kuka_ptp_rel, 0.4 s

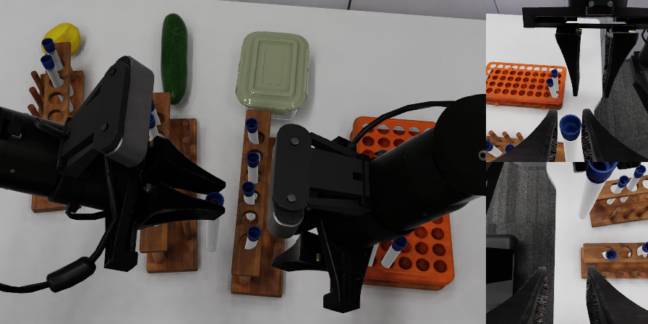R joints 29 83 -69 30 66 -64, 200 -48 255, -3 53 -85, 100 1 -3, 24. L joints -27 76 -56 -63 55 89, 219 25 297, 8 -85 -51, -100 -9 0, 15. Camera 11 -25 739, 49 5 -87, 9 -100 0

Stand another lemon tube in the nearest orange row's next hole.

R: PTP_REL {A1 1.36, A2 0.77, A3 -0.78, A4 -0.34, A5 -0.61, A6 1.31}
R: GRIP(25.1)
L: PTP_REL {A1 -0.52, A2 1.01, A3 -0.25, A4 -1.72, A5 1.63, A6 2.70}
L: GRIP(0.0)
